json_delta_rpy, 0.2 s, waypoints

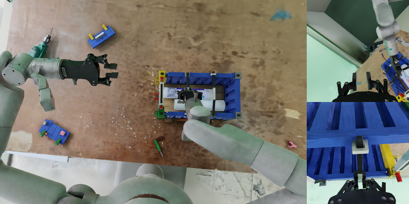R 437 -73 226, 50 7 -86, -14 99 0, 8. L 407 169 498, 13 -99 4, -66 -12 -74, 21. Camera 265 32 1150, 12 2 -99, 16 -99 0

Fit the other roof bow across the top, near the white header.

{"right": {"grip": 0.00}, "left": {"position": {"x": 0.0, "y": 0.0, "z": -0.1}, "grip": 0.36}}
